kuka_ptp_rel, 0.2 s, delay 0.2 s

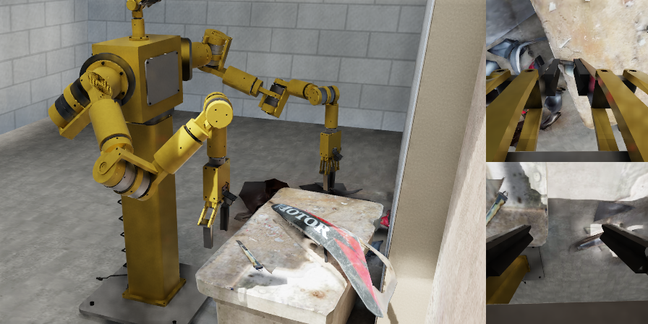R joints -49 40 87 -99 57 136 28, 425 -470 184, -2 0 -100, -2 -100 0, 91. L joints 21 74 -29 -44 -59 90 -13, 567 352 43, 2 0 -100, -43 -90 0, 20. Camera 941 -1677 886, -32 88 -34, 94 34 0

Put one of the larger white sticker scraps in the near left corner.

L: PTP_REL {A1 1.17, A2 -1.75, A3 0.70, A4 -5.26, A5 -0.28, A6 0.46, A7 -4.62}
L: GRIP(15.2)
